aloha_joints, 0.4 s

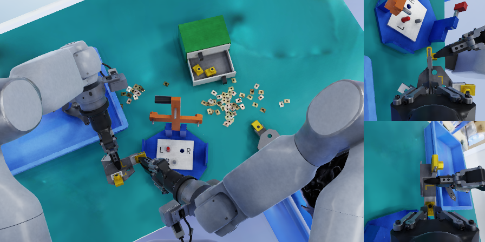R joints -139 -77 67 128 57 -27 42, 354 101 110, 51 60 -61, 64 21 74, 12. L joints 131 75 -45 -76 -89 25 74, 343 161 99, -65 -22 -73, -67 -29 68, 4. Camera 115 3 1254, 29 0 -96, -2 -100 0
[2.289, 1.308, -0.788, -1.330, -1.553, 0.433, 1.283, 0.04, -2.423, -1.352, 1.168, 2.226, 1.003, -0.473, 0.737, 0.14]

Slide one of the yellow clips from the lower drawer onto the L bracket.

[2.289, 1.308, -0.789, -1.330, -1.555, 0.433, 1.283, 0.00, -2.422, -1.354, 1.174, 2.227, 1.008, -0.476, 0.735, 0.30]
